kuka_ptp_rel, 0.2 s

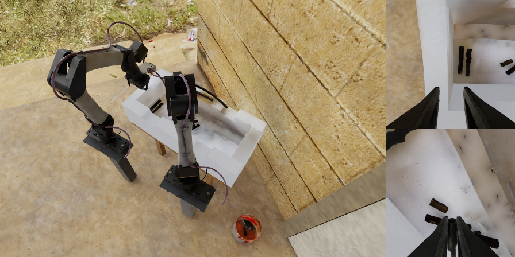R joints 37 115 66 -32 -3 -15, 293 19 448, 9 13 -99, 79 -61 -1, 11. L joints 0 82 52 -47 1 5, 283 206 551, 23 -2 -97, -10 -100 0, 30. Camera -252 -374 1401, 45 26 -85, 50 -87 0

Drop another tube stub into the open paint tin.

R: PTP_REL {A1 -2.99, A2 -5.55, A3 -3.27, A4 -1.71, A5 -0.07, A6 0.81}
R: GRIP(8.6)
L: GRIP(30.0)
